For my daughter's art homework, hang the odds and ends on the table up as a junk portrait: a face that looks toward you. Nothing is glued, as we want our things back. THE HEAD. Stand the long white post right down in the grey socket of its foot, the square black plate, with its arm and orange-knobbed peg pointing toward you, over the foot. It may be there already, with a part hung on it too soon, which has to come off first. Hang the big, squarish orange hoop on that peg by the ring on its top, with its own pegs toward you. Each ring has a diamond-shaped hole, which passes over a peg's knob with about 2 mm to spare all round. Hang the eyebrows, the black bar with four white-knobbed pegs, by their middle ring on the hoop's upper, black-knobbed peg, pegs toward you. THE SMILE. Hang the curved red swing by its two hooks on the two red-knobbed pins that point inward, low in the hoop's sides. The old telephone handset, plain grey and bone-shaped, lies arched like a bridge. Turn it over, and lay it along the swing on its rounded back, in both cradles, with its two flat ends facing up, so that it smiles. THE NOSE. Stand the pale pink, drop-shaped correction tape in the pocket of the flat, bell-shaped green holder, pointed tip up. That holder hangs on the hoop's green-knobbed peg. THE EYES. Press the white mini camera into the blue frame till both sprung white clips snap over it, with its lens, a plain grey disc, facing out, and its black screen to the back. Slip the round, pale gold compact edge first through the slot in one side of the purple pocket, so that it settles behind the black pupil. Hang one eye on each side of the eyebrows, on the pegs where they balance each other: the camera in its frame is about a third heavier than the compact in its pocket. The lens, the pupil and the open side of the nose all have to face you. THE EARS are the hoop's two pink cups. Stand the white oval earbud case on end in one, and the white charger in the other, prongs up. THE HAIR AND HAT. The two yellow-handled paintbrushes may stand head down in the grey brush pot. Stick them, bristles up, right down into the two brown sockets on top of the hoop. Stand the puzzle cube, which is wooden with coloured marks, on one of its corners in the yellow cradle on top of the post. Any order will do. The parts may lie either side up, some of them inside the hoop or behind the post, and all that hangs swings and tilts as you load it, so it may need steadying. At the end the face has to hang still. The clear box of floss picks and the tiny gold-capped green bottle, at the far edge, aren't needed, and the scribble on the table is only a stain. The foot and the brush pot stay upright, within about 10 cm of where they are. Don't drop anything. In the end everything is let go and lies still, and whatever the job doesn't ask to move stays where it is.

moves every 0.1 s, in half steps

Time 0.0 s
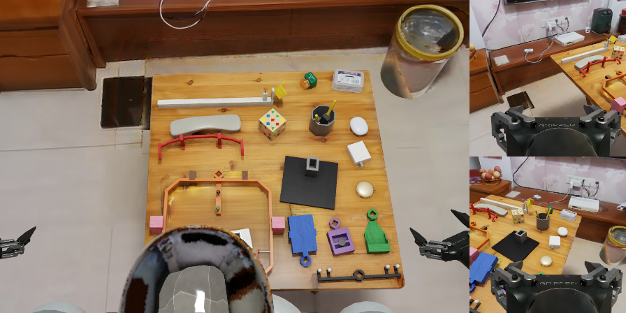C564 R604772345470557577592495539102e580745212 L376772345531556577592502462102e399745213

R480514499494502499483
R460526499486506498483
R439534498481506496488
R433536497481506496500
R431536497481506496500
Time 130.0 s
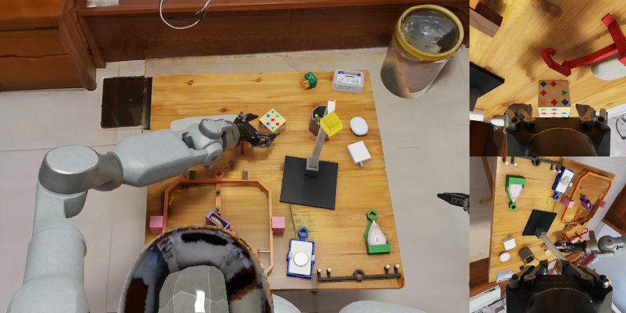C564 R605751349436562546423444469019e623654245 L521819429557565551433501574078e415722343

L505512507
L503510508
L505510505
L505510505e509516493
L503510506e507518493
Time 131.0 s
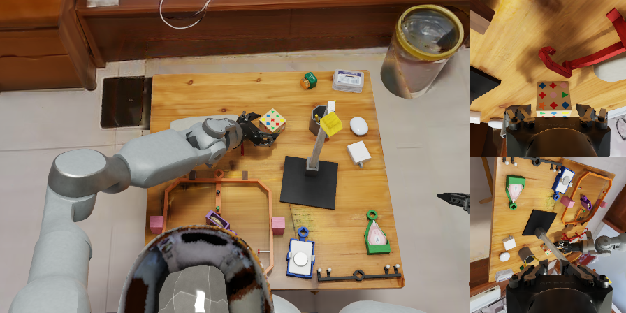C564 R605751349436562546423444469019e623654245 L522821431557565551433501574072e418725342

L500502500500498500460
L500502498500500500460
L500502498500500500460
L500502500500500500460
L502502498500500500460
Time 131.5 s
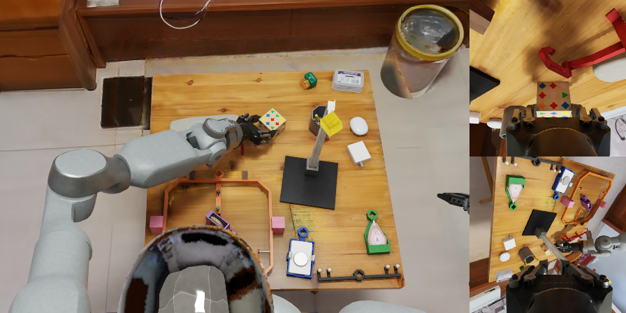C564 R605751349436562546423444469019e623654245 L522822431556565551432500574056e418725342

L502480498
L500460498
L503428508497496492490
L506412513494492487490
L515396508495496478490
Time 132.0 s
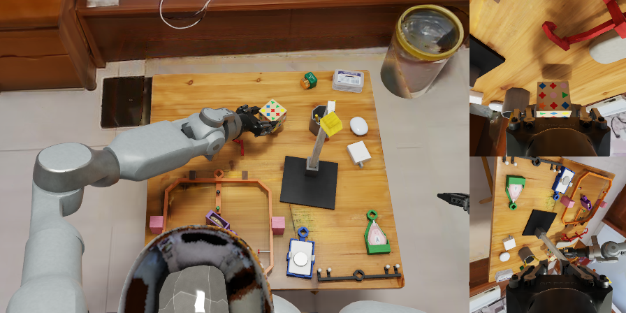C564 R605751349436562546423444469019e623654245 L522808431558563551430507571056e412720343

L524386499494498471490
L528384486494506467490e452492486
L533384476496514466490e456496486
L528392468496516468490
L529394462496518470490
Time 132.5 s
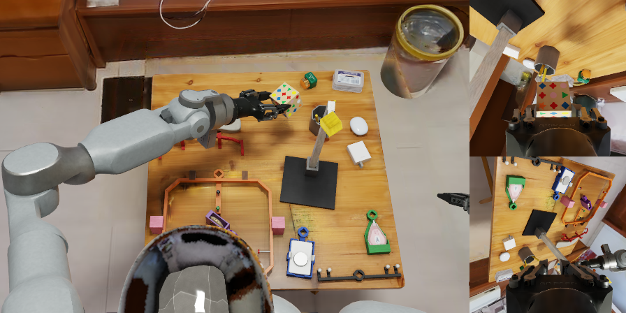C564 R605751349436562546423444469019e623654245 L529780426578547541442530576056e401717340

L527388462496520470490
L525386462496520472490
L517390463495520474490
L517390459495520474490
L509390462493518477490e483496492
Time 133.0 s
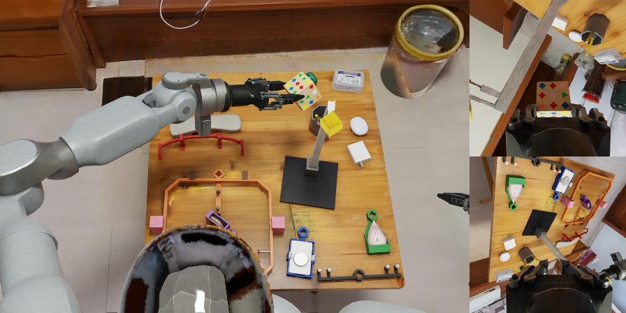C564 R605751349436562546423444469019e623654245 L535755416592529525464544582056e395713339

L507390459489520479490e485496494
L504388457487520477490
L501392458487518479490
L500394454487518479490
L501396445487520479490
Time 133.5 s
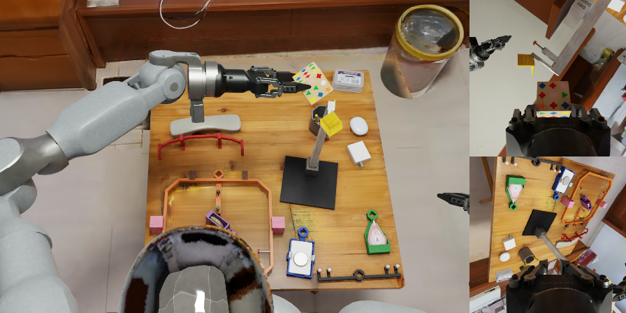C564 R605751349436562546423444469019e623654245 L536726402599511503491560580056e392711338

L508428440491518481490
L517454441495516480490
L519474441496514482490
L514484466497508490490e507524495
L515500478501504494490e510526497
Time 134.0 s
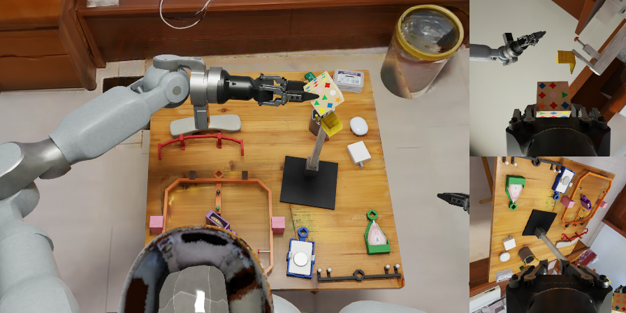C564 R605751349436562546423444469019e623654245 L539717390600499491508563577056e392714337

L518514480505502493490
L519520477503504494490
L516518482503504496490
L511514489
L507512491502500498490
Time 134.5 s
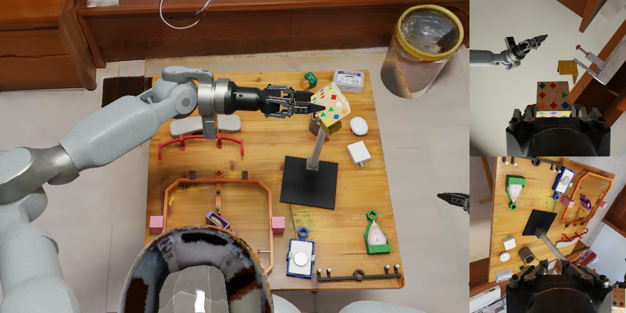C564 R605751349436562546423444469019e623654245 L542721386599495489511560579056e395718337

L509510491
L509508491501502496490
L507506491
L505510493
L507508493502500498490
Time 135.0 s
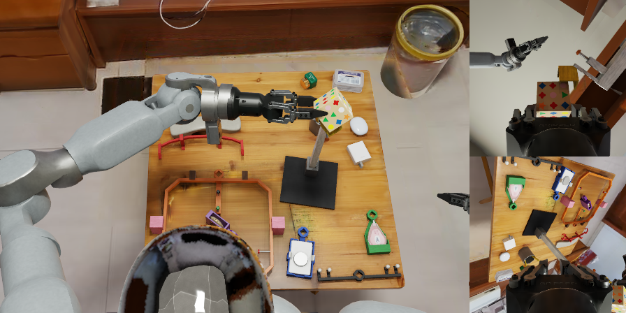C564 R605751349436562546423444469019e623654245 L544723384599493489513559580056e396719336

L505506495
L503502496
hold
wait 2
L502506500500498502490
L502514498501498504490
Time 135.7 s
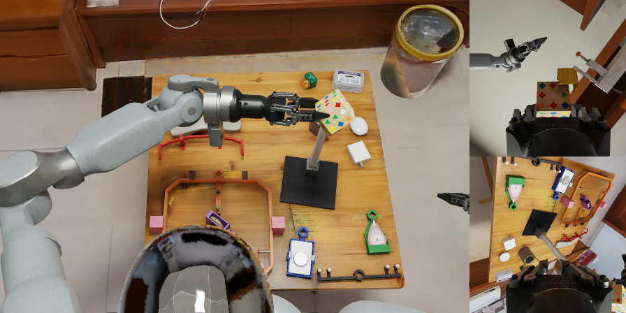C564 R605751349436562546423444469019e623654245 L545724384599494489513558580056e396720336

L501516496499498506490
L500516498499496506490
L499508496
L499502496
hold
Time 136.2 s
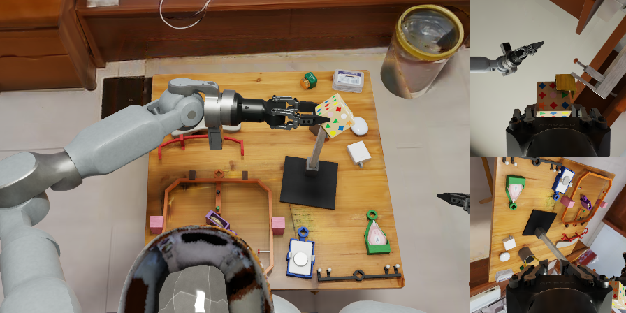C564 R605751349436562546423444469019e623654245 L545726383600497491509559580056e395720336

L498506500
L498510502
L498514500
L500512502
L500510500
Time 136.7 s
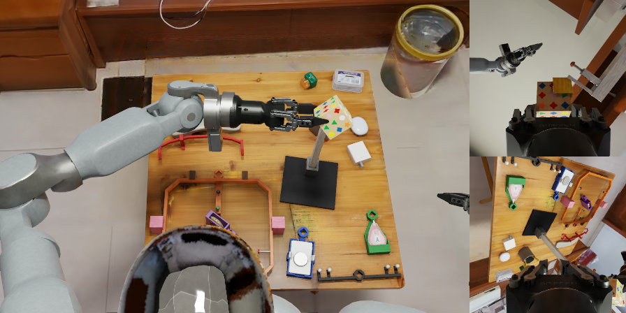C564 R605751349436562546423444469019e623654245 L545729383600497491509559580056e395721336

L502506500
L502504500
hold
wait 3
L500502500500500500517
L498502500500500500517
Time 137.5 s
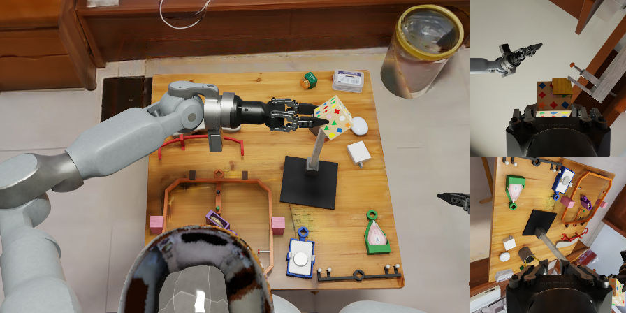C564 R605751349436562546423444469019e623654245 L545729383600497491510559580062e396721336

L498502500500500500514
L500500500500500500505
hold
hold
R488514518506498497510 L478500501
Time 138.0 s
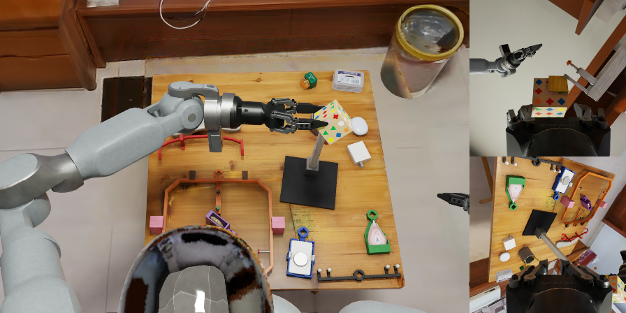C564 R605752350437562547423445468021e623655246 L545729383599497490510559580071e395721335

R478526535511496492510 L456500504
R462534547515492494507 L441508500499498496500
R458536552517492494500 L442512491497498492500
R458538552517492492500 L442516487497498492500
R458536552517490492500 L438508486498496486500
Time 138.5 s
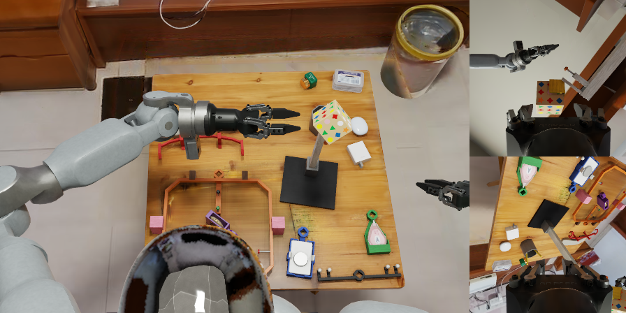C564 R598762361439561551421457457029e627663250 L530732382599491492511559580071e386722328

R459534554517492494500 L435506480498494482500
R461536556517492494500 L432510477496494482500
R472524536511494494500 L458502485496496488500e477522463
R475522538511496494500 L456500490498492488500e474520457
R472530548515494492500 L442496485498488484500
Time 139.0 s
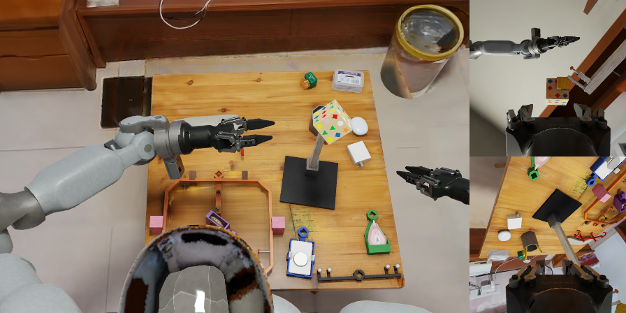C564 R591770372441558556421469448029e630674256 L516734378598478499514559579071e377727317

R459538554517492494500 L427506483496484484500
R474522536512496496500 L456498488498490488500
R474524536511496494500 L458504485499488494500
R474534548515494490500 L444508485499482494500
R461538554517492494500 L431518483497478494500
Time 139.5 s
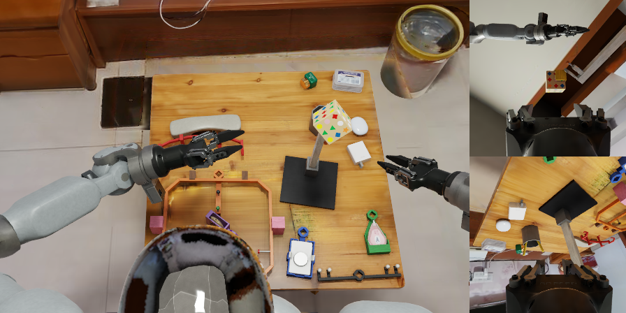C564 R584778383441555559422482440029e631686263 L500738374595471514507560580071e368727304

R477522537512496496500 L460506487497488496500
R478522535509496495500 L462510485498488502500
R474528546515494492500 L447516481499482504500e464480442
R463532553517492494500 L438528474497480506500e459474433
R476522535510496497500 L463512483498488502500
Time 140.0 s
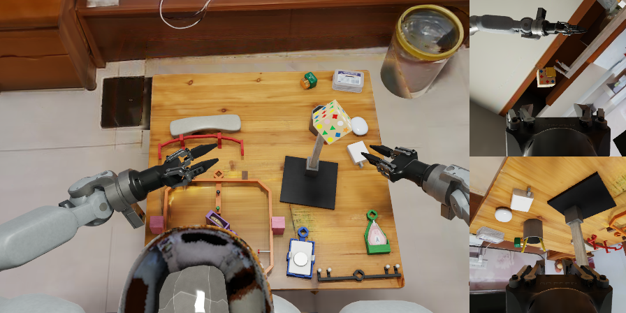C564 R577786393441552562425494434029e630698270 L488744370592474528494562578071e359722291

R480520535510498497500e490548515 L463510483499488506500
R479526543513496492500e486558520 L449516480499484510500
R469534544513494494500 L438524474498482512500
R480520531510498497500 L465514478499490506500
R484516530510498497500 L465514478497492508500
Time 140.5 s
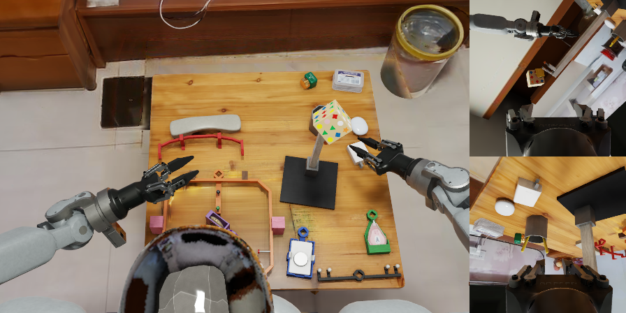C564 R573792402442549565427505432029e627710275 L476749366590482540479562576071e353712282

R480522535511496494500 L449518476498488512500
R473528540511496494500 L438524472496484515500
R482518529508498497500 L465512480497492508500
R485514526508498497500 L465510478497494510500
R486516530509496495500 L449516476498490514500e487446465
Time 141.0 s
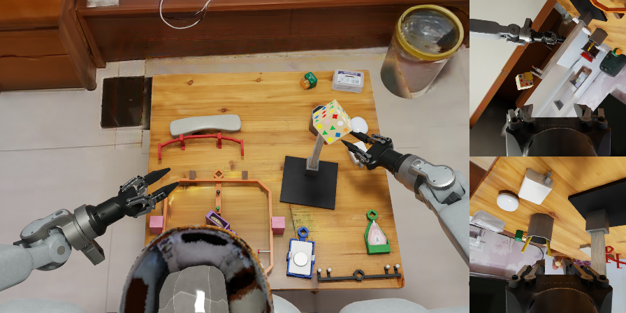C564 R568798409442546567430514430029e624718280 L463754360587493550464560571071e348700275

R478520533509496495500 L436522472496486517500e487436465
R485514524506498497500 L463508483499492508500
R487510522506498499500 L463508483497494510500
R487512526508498497500 L449514476496492515500
R481518527508498497500 L438520472494490519500
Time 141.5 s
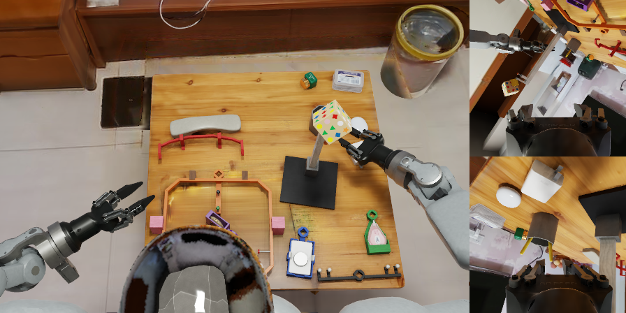C564 R565802415442544568433521429029e620724285 L449759355582506557450556566071e347685270

R486510520506498497500 L463512479495494511500
R490508517506498497500 L463512479495496511500
R490506519506498497500 L449520476494496515500
R486510518504498497500 L442524475492494519500
R490506513 L461514483496496513500
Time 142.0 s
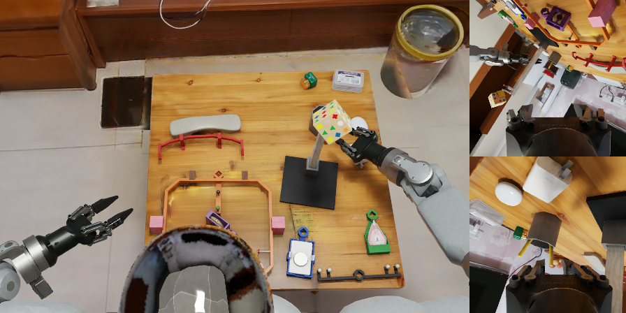C564 R563805418441543569435526429029e617727289 L437764349577519560440552560071e347672268

R495502511504500499500 L472512484497498508500
R495500509 L472516486495500509500
R495500507 L470516488495500509500
R495500505 L475512491497500508500
R495500507 L481510492497498506500
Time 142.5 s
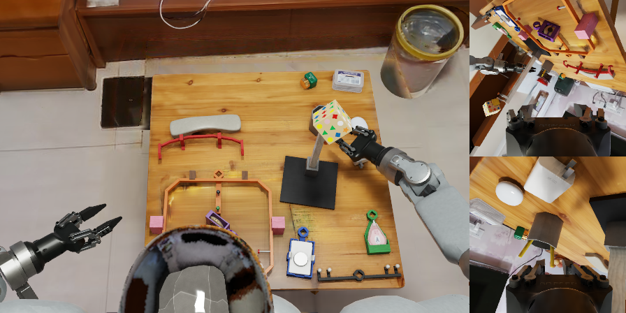C564 R562806419442542569435527429029e616728290 L431767346576526560436550559071e348667267

R495498505 L483508494
R495498505 L487506494499500504500e500498484
R497498504 L488506498e500498482
R495498505502498500500 L488502502498498502500
R495498505 L490504497498500502500
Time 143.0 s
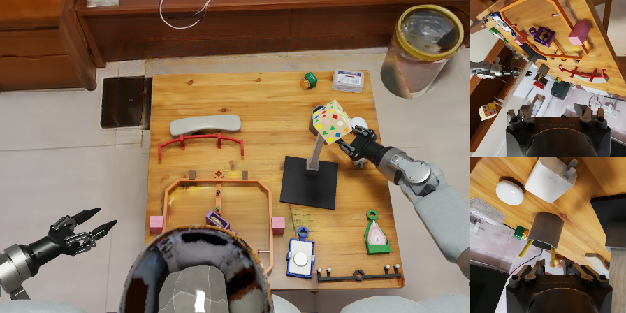C564 R562806420441542569435527429029e616728290 L427769344574530560434549557071e349666265

R495498505 L490502497499500504500
R496498503 L492502499
R494498503
R494498503 Le498504488
R496498503 Le498504488
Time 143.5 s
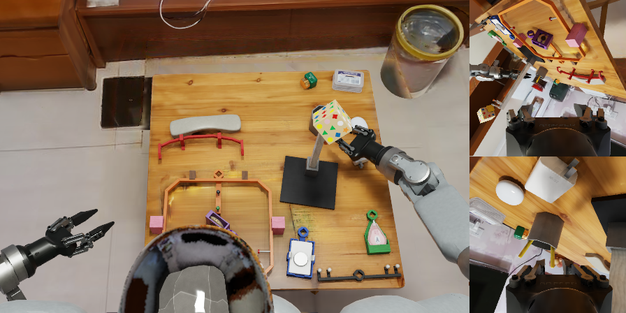C564 R562806420441542569435528429029e616729290 L426770344574531560433548557071e349665264

R496498503
R496498503
R494496503
R494496503
R496498503
R496498501
R496498501
R496498501
R496498501
R496498501
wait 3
R488506514502500502500
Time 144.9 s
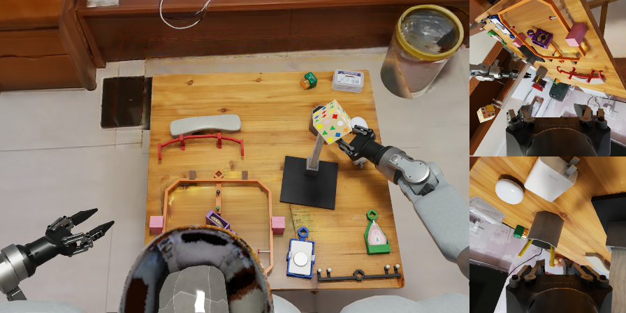C564 R561806421441541569436528429029e615729291 L426770344574531560433548557071e349665263

R477512525504498503500
R475516527
R485518524500500502500
R489512522
R494508513
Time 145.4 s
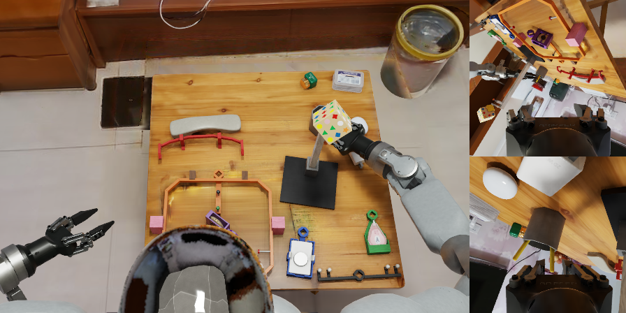C564 R556809426439539570436528429029e610734296 L426770344574531560433548557071e349665263

R495506511
R495508511
R493508509
R495506509
R497506508
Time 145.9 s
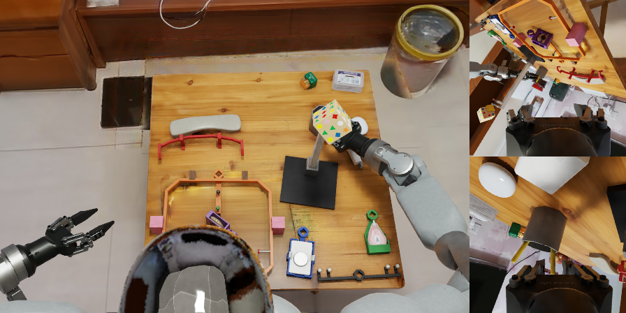C564 R554810429439539570436528429029e608735298 L426770344574531560433548557071e349665263

R495506509
R495508507
R497506504
hold
hold
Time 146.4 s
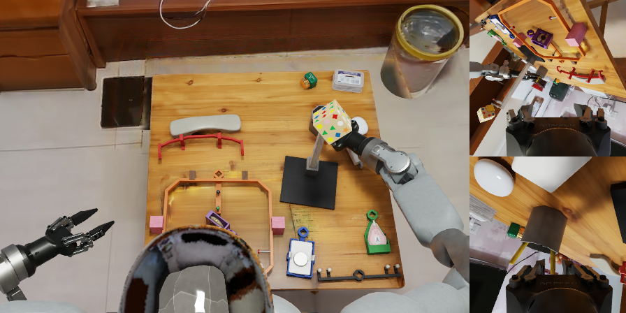C564 R553811430440539570436528429029e606736300 L426770344574531560433548557071e349665263

hold
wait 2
R498502502502500502471
R497502504502500502471
R498504502500500500482
R502502500500500500493
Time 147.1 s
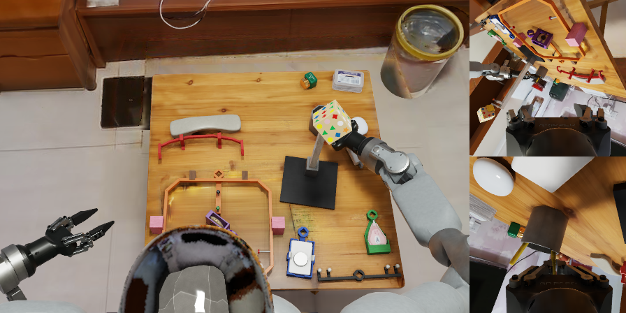C564 R552811431439538570436528429007e606737300 L426770344574531560433548557071e349665263

R502502500498500500493
R502502500498500500493
hold
hold
hold
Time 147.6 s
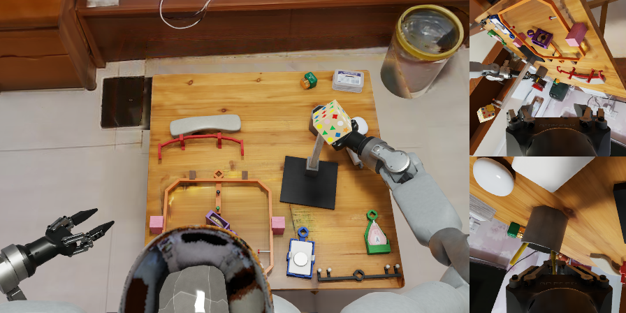C564 R552811431439538569436528428007e606736300 L426770344574531560433548557071e349665263

R502482500 L507506505494496497460
R502462500 L512512513485492496460
R500442500 L521518521477488493469
R498434502 L526520527471484492487
R498434502 L532520526469482492500
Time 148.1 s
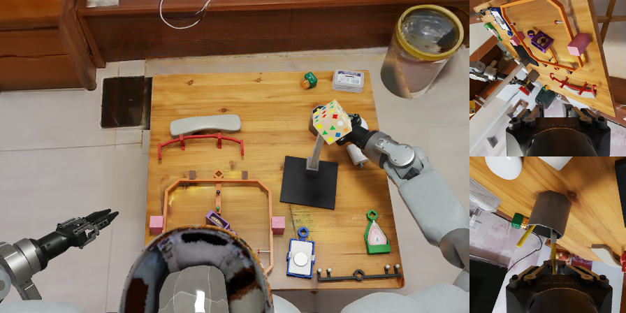C564 R553802430439539569436527428007e611732298 L429775349568540561430561538030e348668264

R498436502 L534520526468482490500
R502434488499502504493 L534520526468484490500
R507430473493504509493 L530520528470484490500
R505456477495502507493 L520508518483492494500
R511474464489504509493 L518510514485492496500
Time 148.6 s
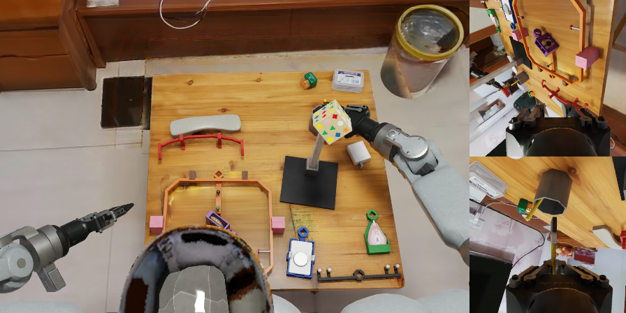C564 R554788427439539569432520429007e617725292 L436781354563551558432572511029e347674265

R523482445480506517493 L517518522477486495500
R530482450484506514493 L523512519481490492500
R534490451485506512493 L519510520483490494500
R535498443482506514493 L517518520477488495500
R542502448481506513493 L519512520481490494500
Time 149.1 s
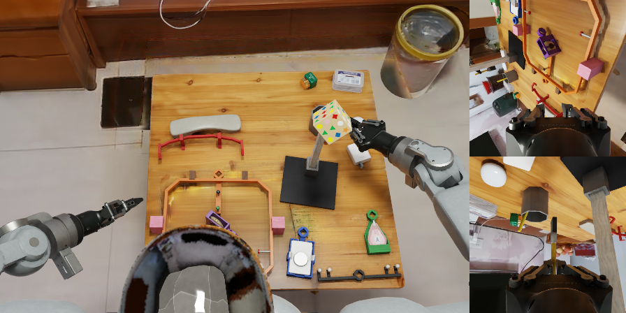C564 R562785415438541567427500432007e623718283 L440786358560559554435576490029e347680267

R542504448481506513493 L517512522481490494500
R543506446482506514493 L515518522479488495500
R547508445481506513493 L515514524481488494500
R545506444482506514493 L513516523479488495500
R545502442482506514493 L513516524479486495500
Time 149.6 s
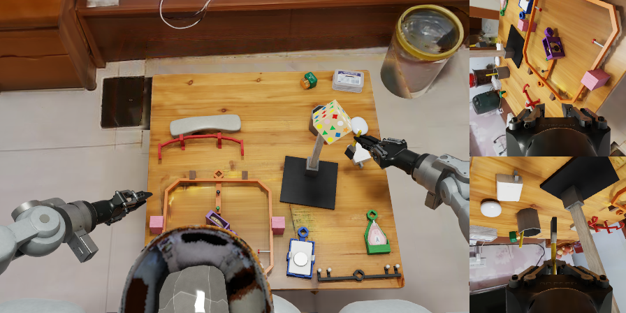C564 R573786401435543563425477438007e627709274 L445791363558566547443574466029e347691272

R547504441481506513493 L515514524479486495500
R545498442484506514493 L515516522479488495500
R543494440482506516493e510462468 L513516524479488495500
R542496438482506514493 L513516524479488495500
R543488440484508516493 L514516526479488495500
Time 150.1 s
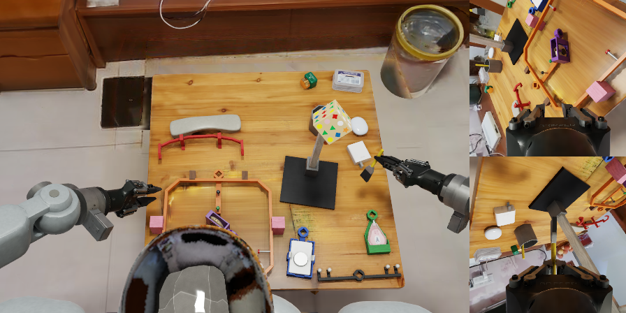C564 R584784386432542560426457448007e630699267 L450795367557572539451568445029e349701279

R540482438484506516493 L514518526479486495500
R533484441484504514493 L512518527481486494500
R531480444486506516493 L512520527479486495500e517548524
R530476440484506518493 L512522529475484495500e522552527
R526484448488504514493 L511518523479486495500
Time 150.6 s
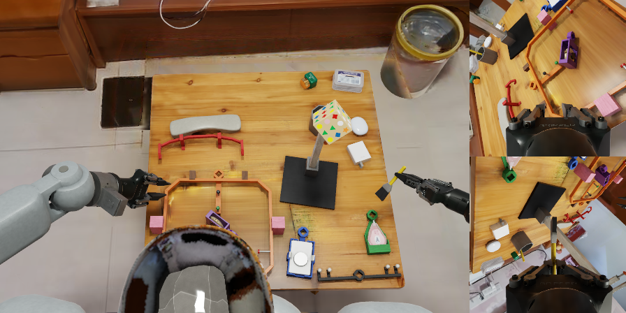C564 R592778372429538559433439458007e631686263 L455800372557576530462557427029e354713287

R526480450488504514493 L511520525477486495500
R529476442486504518493 L514524530473482493500
R525484458489502509493 L510516527481488494500
R523490461489502509493 L507520525479486495500
R524478452488504516493 L516524530471482494500
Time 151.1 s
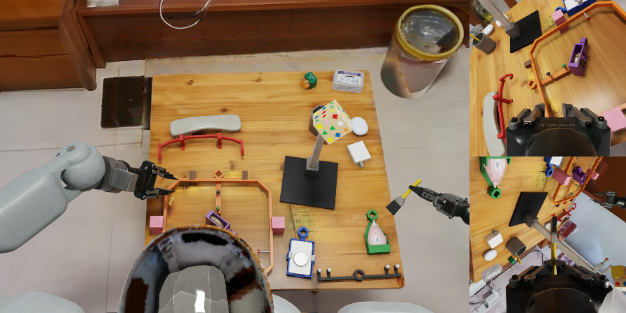C564 R598772361425533557441426466007e631679262 L460805377559578519475540412029e360721295

R531488447488504514493 L523528535467480492500
R528494452489502511493 L517528538469480492500
R516502472493502505493 L503520526481486496500
R514502480494502503493 L501518522484488498500e526526517
R512498480495502505493 L509518521479486497500e533530522
